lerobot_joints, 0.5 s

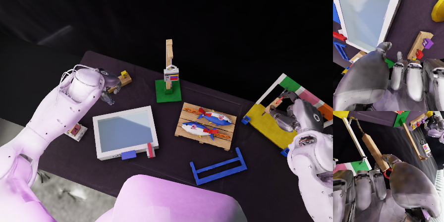R joints 54 -63 45 104 -85 5 -29, 558 -226 281, 43 50 -75, -86 48 -17, 17, tips -48 -81 193, -46 -107 194, -27 -77 97, -7 -80 91, 11 -88 81. L joints 54 -58 40 84 -116 43 -1, 490 340 117, -17 3 -98, 98 13 -17, 31, tips -49 75 194, -48 114 194, -27 77 97, -6 80 92, 12 87 83. Camera 179 28 1032, 32 10 -94, 28 -96 0
{"right_j1.pos": 54.2, "right_j2.pos": -62.7, "right_j3.pos": 45.3, "right_j4.pos": 103.7, "right_j5.pos": -84.9, "right_j6.pos": 4.8, "right_j7.pos": -29.3, "right_grip.pos": 18, "right_thumb_x.pos": -47.5, "right_thumb_y.pos": -81.0, "right_thumb_z.pos": 193.2, "right_index_x.pos": -45.6, "right_index_y.pos": -107.1, "right_index_z.pos": 194.3, "right_middle_x.pos": -27.1, "right_middle_y.pos": -77.3, "right_middle_z.pos": 96.5, "right_ring_x.pos": -6.6, "right_ring_y.pos": -80.0, "right_ring_z.pos": 91.1, "right_little_x.pos": 11.0, "right_little_y.pos": -88.0, "right_little_z.pos": 81.0, "left_j1.pos": 54.2, "left_j2.pos": -58.2, "left_j3.pos": 39.6, "left_j4.pos": 84.3, "left_j5.pos": -116.4, "left_j6.pos": 42.6, "left_j7.pos": -1.1, "left_grip.pos": 32, "left_thumb_x.pos": -49.2, "left_thumb_y.pos": 74.6, "left_thumb_z.pos": 193.8, "left_index_x.pos": -47.8, "left_index_y.pos": 113.6, "left_index_z.pos": 193.8, "left_middle_x.pos": -27.2, "left_middle_y.pos": 77.1, "left_middle_z.pos": 97.1, "left_ring_x.pos": -6.4, "left_ring_y.pos": 80.2, "left_ring_z.pos": 92.2, "left_little_x.pos": 12.0, "left_little_y.pos": 87.3, "left_little_z.pos": 83.1}

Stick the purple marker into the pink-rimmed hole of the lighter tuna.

{"right_j1.pos": 54.2, "right_j2.pos": -62.7, "right_j3.pos": 45.3, "right_j4.pos": 103.7, "right_j5.pos": -84.9, "right_j6.pos": 4.8, "right_j7.pos": -29.3, "right_grip.pos": 0, "right_thumb_x.pos": -47.6, "right_thumb_y.pos": -80.4, "right_thumb_z.pos": 193.5, "right_index_x.pos": -45.4, "right_index_y.pos": -106.7, "right_index_z.pos": 194.1, "right_middle_x.pos": -27.1, "right_middle_y.pos": -77.3, "right_middle_z.pos": 96.5, "right_ring_x.pos": -6.6, "right_ring_y.pos": -80.0, "right_ring_z.pos": 91.1, "right_little_x.pos": 11.0, "right_little_y.pos": -88.0, "right_little_z.pos": 80.9, "left_j1.pos": 58.0, "left_j2.pos": -46.6, "left_j3.pos": 39.3, "left_j4.pos": 68.8, "left_j5.pos": -118.3, "left_j6.pos": 42.3, "left_j7.pos": -24.2, "left_grip.pos": 35, "left_thumb_x.pos": -49.0, "left_thumb_y.pos": 75.1, "left_thumb_z.pos": 193.6, "left_index_x.pos": -47.6, "left_index_y.pos": 112.9, "left_index_z.pos": 193.6, "left_middle_x.pos": -27.3, "left_middle_y.pos": 77.1, "left_middle_z.pos": 97.1, "left_ring_x.pos": -6.4, "left_ring_y.pos": 80.2, "left_ring_z.pos": 92.2, "left_little_x.pos": 12.0, "left_little_y.pos": 87.3, "left_little_z.pos": 83.1}
